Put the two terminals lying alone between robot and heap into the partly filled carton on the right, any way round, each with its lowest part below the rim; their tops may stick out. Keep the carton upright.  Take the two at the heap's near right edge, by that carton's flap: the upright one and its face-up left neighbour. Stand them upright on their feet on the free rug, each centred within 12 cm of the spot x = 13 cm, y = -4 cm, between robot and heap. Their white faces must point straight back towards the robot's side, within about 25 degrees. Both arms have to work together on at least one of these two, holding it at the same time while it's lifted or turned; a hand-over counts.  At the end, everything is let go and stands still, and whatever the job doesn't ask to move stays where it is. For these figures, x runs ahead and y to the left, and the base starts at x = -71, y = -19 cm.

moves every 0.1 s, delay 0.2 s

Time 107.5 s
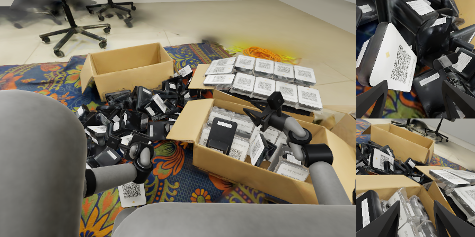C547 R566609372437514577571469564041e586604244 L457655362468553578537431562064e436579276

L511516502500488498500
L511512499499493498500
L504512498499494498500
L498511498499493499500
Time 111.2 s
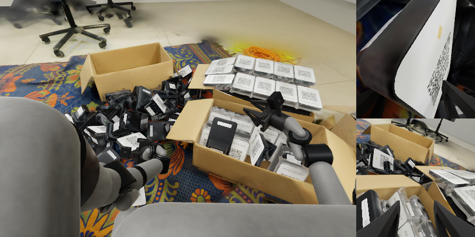C547 R566609372437514577571469564041e586604244 L454677370447555564515431571064e467591286

hold
hold
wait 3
R492498496494497503515 L498489501500500500460
R484496493489494506515 L497477502500500500460
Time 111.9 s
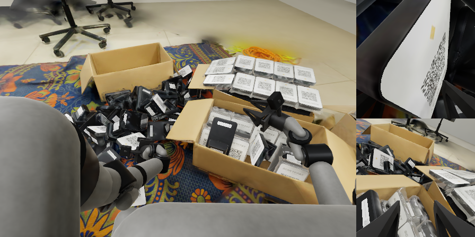C547 R566609372437514577571469564041e586604244 L454677371447555565516431571064e466590286

R479492491488493507508 L500470497501499500460
R481493492488494507500 L503468491501499501471
R487495494493496505500 L500484487498498500482
R487496495493496505500 L495486483503501500482
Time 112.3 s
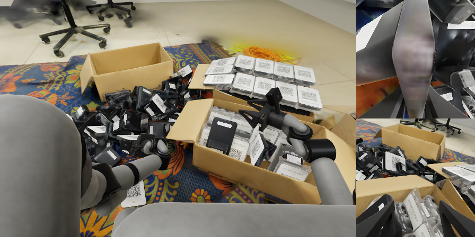C547 R561609369431520570568485571054e588603244 L457666372449554567517430569019e458589284

R483497493489494506500 L493476480508503500482
R484495494492495505500 L492481481507503501490
R485493494493495505500 L497482482507504501490
R482495492490494507500 L505475483511505500490
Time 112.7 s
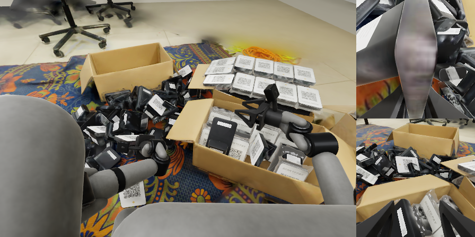C547 R556607367425523563564501576054e589603246 L457658364451551571517426565019e446588277

R485495494492495505500 L506478489510504500490
R486494495493495505500 L508479491510504500490
R484496493491495506500 L512472492512505500490
R484496493492495505500 L515473493512505499490
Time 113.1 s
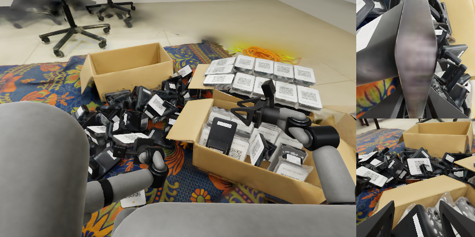C547 R551605365420524555559515579054e589602248 L459650358456542579520418554019e440587271

R484494493492495505500 L515474494512505499490
R483493493491494506500 L515471493514506500490
R484493494492495506500 L514475494512505500490
R484493494491495506500 L515476493512506499490
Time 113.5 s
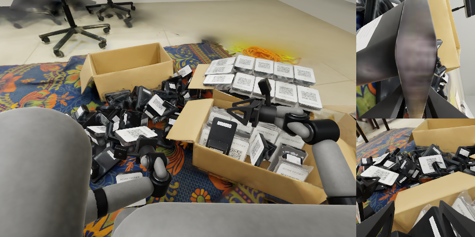C547 R546604362415525547553530580054e590601251 L466638356464527589523410537019e437588266

R481494492489494508500 L517471493514509499490
R484494494493495506500 L513479495510507499490
R486494495492496506500e501497509 L511481495510507499490
R482495492488494508500e500497512 L516475493514510499490
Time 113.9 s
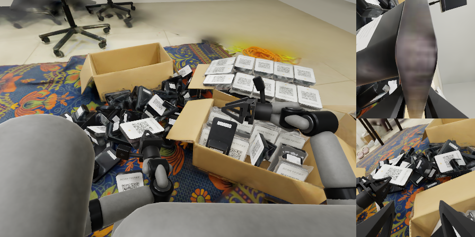C547 R540601360411524539545542579054e590600255 L472629354472515595523405522019e435588262

R479495492487493508500 L519469493517512499490
R481494492487494508500 L516470494516512499490e493503479
R479492491487494509500 L516469494516512499490e494502481
R478492492487494509500 L516470492516512499490
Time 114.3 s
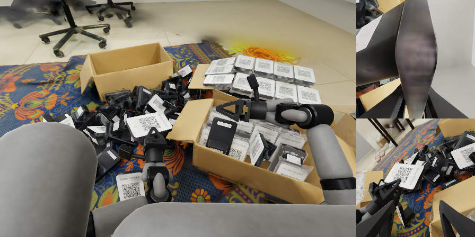C547 R534600356406520528534558573054e589599259 L480620351488498599523403500019e432589256

R486495496492496505500 L509483494509506500490
R488495497494496504500 L506482497509505500490
R488496495492496505500 L509479497511507499490
R485495494491496506500 L511478496511508499490
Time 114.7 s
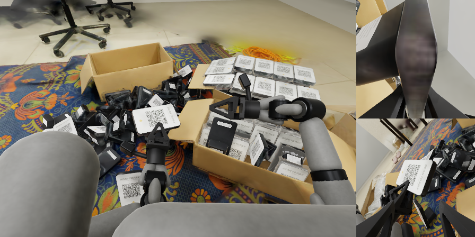C547 R527597354403514518523572565054e586599264 L486611348503480598520404480019e430589251

R490497497495498504500 L504487498507503499490
R492497498497498503500e502497504 L503488498506503500490
R492498497496497503500e504496504 L505487499507503500490
R493499497496498502500 L505485499507503499490
